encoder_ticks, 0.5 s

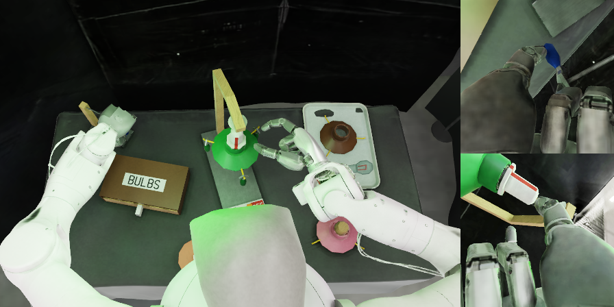R joints 72 -67 12 129 -49 -36 -28, 441 -55 345, 31 90 -31, -91 37 20, 46, tips -52 -67 200, -49 -123 200, -26 -78 97, -6 -80 91, 13 -86 81. L joints 70 -50 7 62 -134 0 7, 605 349 97, 31 21 -93, 93 -28 25, 26, tips -45 79 194, -44 113 195, -25 79 97, -4 81 92, 15 86 82. Camera 48 38 1169, 40 -2 -92, -3 -100 0
2868,1287,2184,3520,1493,1640,1734,46,-52,-67,200,-49,-123,200,-26,-78,97,-6,-80,91,13,-86,81,2839,1480,2133,2755,529,2043,2125,26,-45,79,194,-44,113,195,-25,79,97,-4,81,92,15,86,82

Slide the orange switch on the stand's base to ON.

2868,1287,2184,3520,1493,1640,1734,48,-52,-68,200,-49,-122,200,-26,-77,97,-6,-80,91,13,-87,81,2856,1460,2137,2785,532,2068,2130,30,-45,79,194,-44,113,195,-25,79,97,-4,81,92,15,86,82
